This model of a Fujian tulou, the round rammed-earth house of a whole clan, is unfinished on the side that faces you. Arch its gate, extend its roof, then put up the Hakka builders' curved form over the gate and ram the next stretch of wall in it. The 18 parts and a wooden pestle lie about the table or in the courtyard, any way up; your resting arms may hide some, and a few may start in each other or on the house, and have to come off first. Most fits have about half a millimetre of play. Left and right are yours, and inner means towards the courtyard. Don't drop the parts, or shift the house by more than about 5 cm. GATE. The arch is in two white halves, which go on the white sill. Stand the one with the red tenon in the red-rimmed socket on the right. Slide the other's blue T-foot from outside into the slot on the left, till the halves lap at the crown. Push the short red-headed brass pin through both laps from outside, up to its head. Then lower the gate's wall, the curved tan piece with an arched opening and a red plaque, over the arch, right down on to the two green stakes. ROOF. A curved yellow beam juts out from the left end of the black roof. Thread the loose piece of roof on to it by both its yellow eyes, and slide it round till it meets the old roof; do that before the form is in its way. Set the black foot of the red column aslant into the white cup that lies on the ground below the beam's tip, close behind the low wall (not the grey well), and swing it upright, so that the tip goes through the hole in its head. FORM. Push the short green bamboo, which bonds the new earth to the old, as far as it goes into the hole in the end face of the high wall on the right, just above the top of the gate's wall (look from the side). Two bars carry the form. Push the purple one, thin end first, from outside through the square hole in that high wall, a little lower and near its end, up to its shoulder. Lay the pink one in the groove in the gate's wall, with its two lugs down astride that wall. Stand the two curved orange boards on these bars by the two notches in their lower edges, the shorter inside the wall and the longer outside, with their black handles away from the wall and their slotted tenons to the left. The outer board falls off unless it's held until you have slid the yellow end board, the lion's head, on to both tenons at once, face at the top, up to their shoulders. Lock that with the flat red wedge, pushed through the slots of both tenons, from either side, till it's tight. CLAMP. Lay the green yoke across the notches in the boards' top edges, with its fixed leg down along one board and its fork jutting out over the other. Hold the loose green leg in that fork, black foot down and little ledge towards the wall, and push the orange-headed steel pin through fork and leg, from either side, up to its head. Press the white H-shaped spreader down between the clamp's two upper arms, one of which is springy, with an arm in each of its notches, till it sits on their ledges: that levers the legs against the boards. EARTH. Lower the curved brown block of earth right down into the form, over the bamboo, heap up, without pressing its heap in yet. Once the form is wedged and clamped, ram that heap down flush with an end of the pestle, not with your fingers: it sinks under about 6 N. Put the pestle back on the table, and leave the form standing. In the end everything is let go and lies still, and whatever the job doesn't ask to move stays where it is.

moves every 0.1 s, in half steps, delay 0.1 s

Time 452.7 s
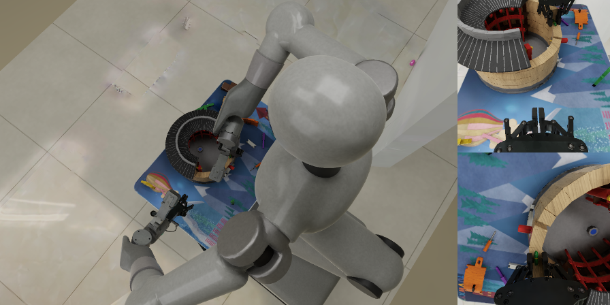C573 R501836352499600501406499535014e538714399 L461837313545557569584499446002e456733235

hold
R502480498
R502460498
R501444504498498500500
R503440506496496501500
R518458521494494503500
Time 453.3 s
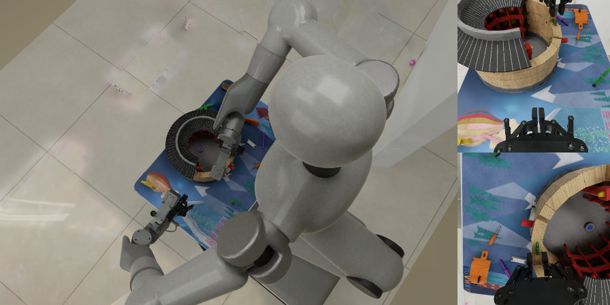C573 R502828353500600500406500535015e539710402 L461837313545557569584499446002e456733235

R533478531494492503500
R552504542494490501500
R552516544492488501500e562498534
R542516534494492499500e557510527
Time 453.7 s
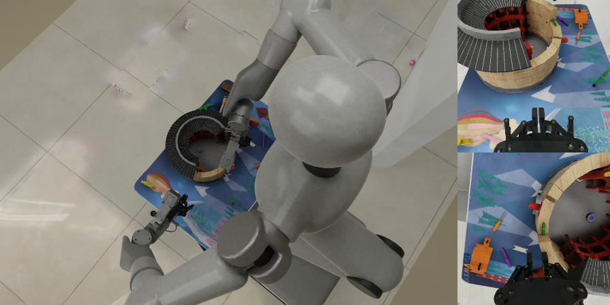C573 R509825360498600496404499528015e546703408 L461837313545557569584499446002e456733235

R545520527492494499500
R545522529490490502500
R558528543490490500500
R552526546492490501500e574514520
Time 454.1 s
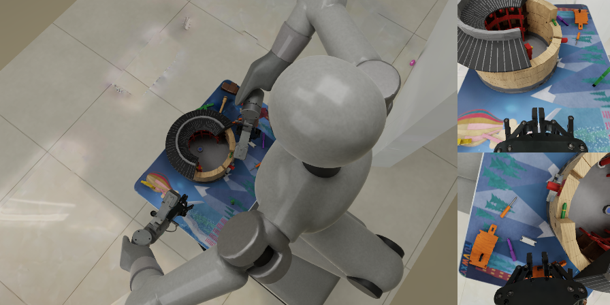C573 R518829367498599489402500521015e557704413 L461837313545557569584499446002e456733235

R553528550492490501500e584522519
R555530540490492500500
R539520528494494499500
R532526525496494499500e543522501
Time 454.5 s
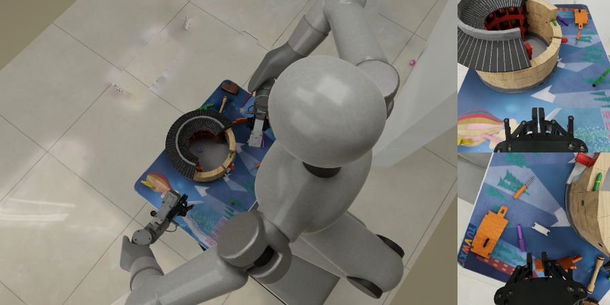C573 R528835376498599484401500514015e570706415 L461837313545557569584499446002e456733235

R528534522494494501500e546534498
R532536519494498501500
R525528514494496501500
R514518510
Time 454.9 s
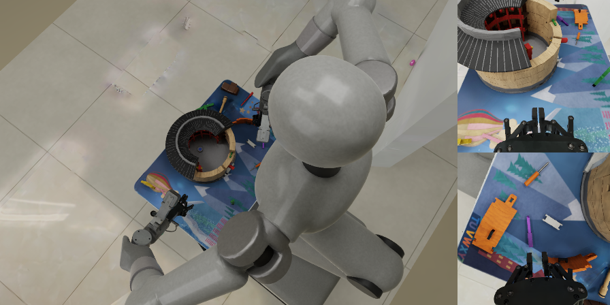C573 R533840380498598481401500510015e576710415 L461837313545557569584499446002e456733235

R509518505e515522495
R506520497e515526493
R505520493
R501516494498498500500
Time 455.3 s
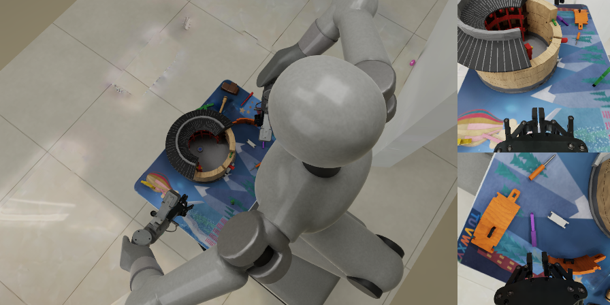C573 R535844382498598480400500509015e579713415 L461837313545557569584499446002e456733235

R499514494
R499514494
R499514494
R499510494e503516495
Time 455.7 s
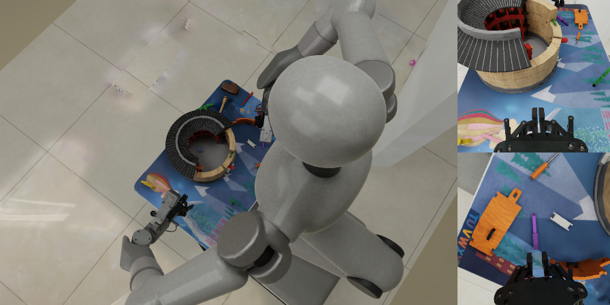C573 R535847382498598480400500508015e578715414 L461837313545557569584499446002e456733235

R499504494e508512497
R499502496
hold
hold
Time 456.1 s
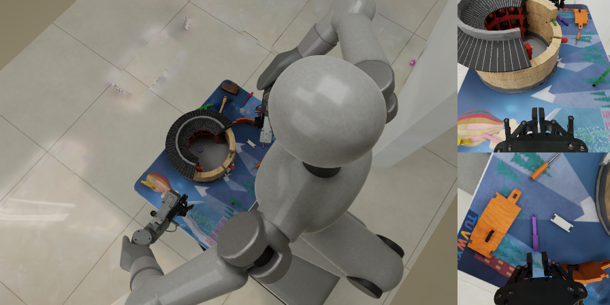C573 R535848381498598480400499508015e579717414 L461837313545557569584499446002e456733235

R499500496
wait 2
R499514494
R499526494
R499530494
R499522496
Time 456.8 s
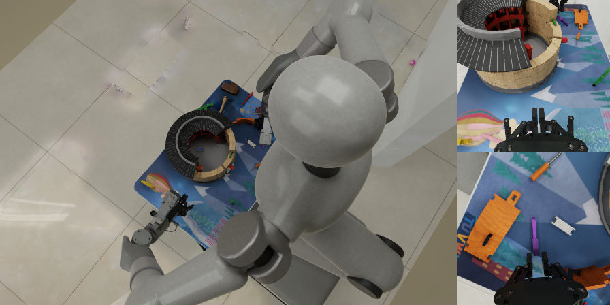C573 R535851380498598479400499508015e577719413 L461837313545557569584499446002e456733235

R499518496
R499516496
R499514496
R499514496
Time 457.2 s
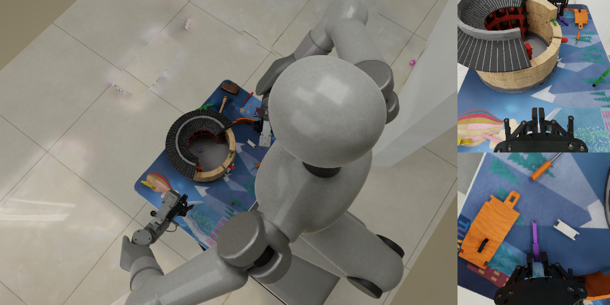C573 R535855380498598479400500508015e575722412 L461837313545557569584499446002e456733235

R499514496
R500510498
R500506498
R500502500500500500485
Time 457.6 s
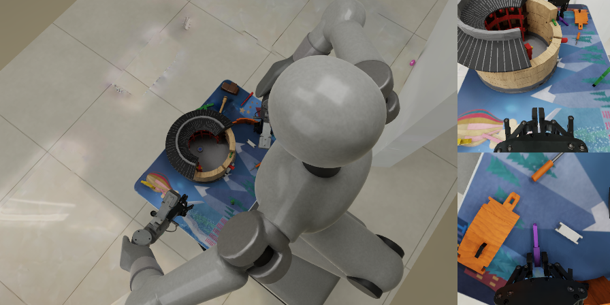C573 R535857379498598479400500508015e575723411 L461837313545557569584499446002e456733235

R500502500500500500485
R498500500500500500493
R500500500500500500493
R500500500500500500493
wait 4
R497484494498508500493
R494468489498516500493
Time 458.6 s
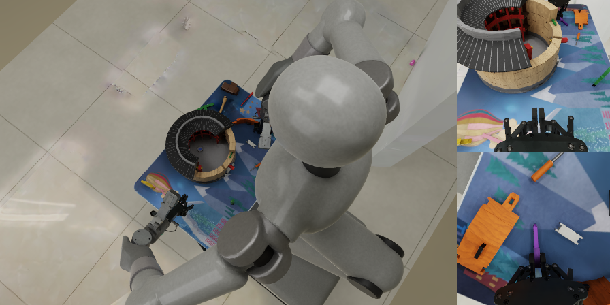C573 R535857379498598479400500509008e575723411 L461837313545557569584499446002e456733235

R487462480500536502493
R483466472500554502493
R486472464496562503493
R488474463496566503493
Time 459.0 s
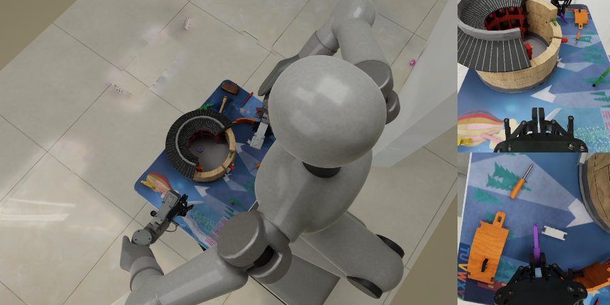C573 R532850375491598481408499538008e581722412 L461837313545557569584499446002e456733235

R488476465498568500493
R490478463498566500493
R490480463496566503493e557536474
R492480463496566503493e557542466
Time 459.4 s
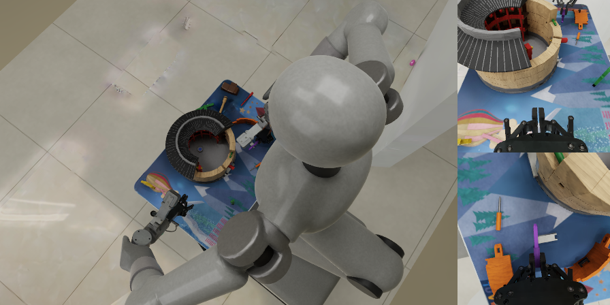C573 R528846370482597486433498574007e589725410 L461837313545557569584499446002e456733235

R492480463496568501493
R489480459496568501493
R485480458496562501493
R485480456496556501493
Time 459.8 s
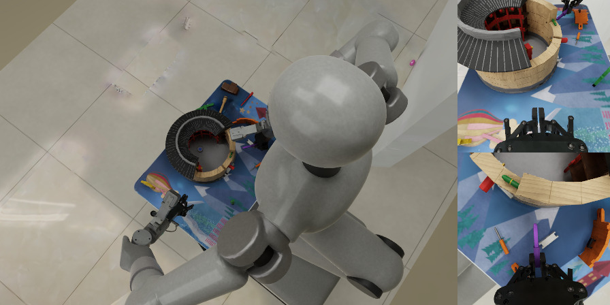C573 R525841363476597497482498598008e599734402 L461837313545557569584499446002e456733235

R472486466496542503493
R467492471496528503493e498544462
R477498485500514502493e498528474
R495502493
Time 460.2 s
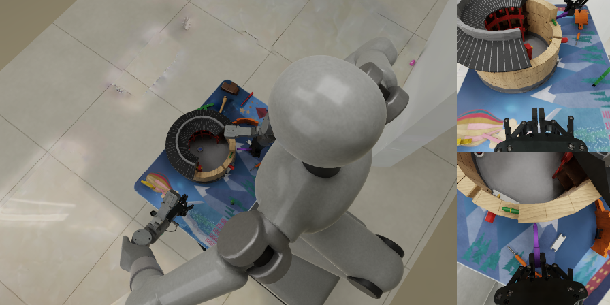C573 R519839358474597503509499600008e600742395 L461837313545557569584499446002e456733235

hold
hold
hold
R500500498500500498493
R498500498
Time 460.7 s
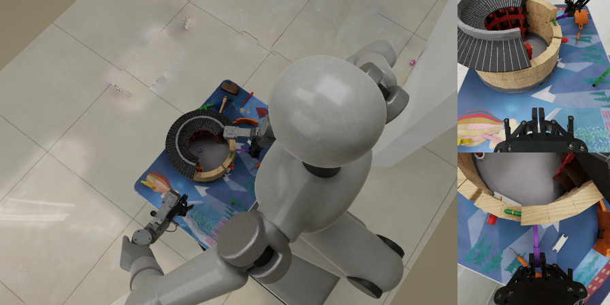C573 R519839358474597503510499599008e600743394 L461837313545557569584499446002e456733235

R492498501
R488498504
R487498504
R487498504
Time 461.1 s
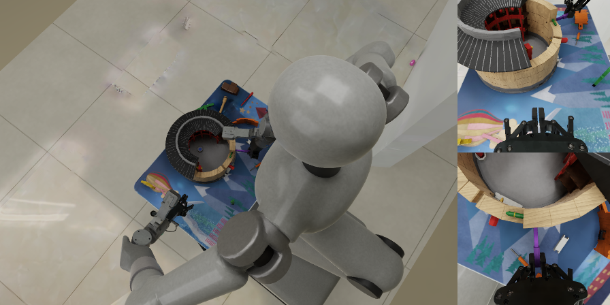C573 R518839357475597503510500599008e599744394 L461837313545557569584499446002e456733235

R490498504
R494500503
hold
hold
